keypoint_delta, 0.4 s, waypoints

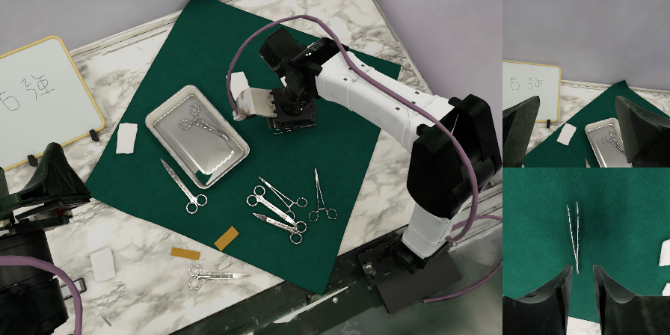R 106 718 282, -16 99 -2, -17 -1 99, 25. L -287 402 95, -33 -12 94, 93 -24 30, 88. Camera 774, 0 97 22, 100 0 0

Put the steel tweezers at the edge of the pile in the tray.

R505503500502499492501500501
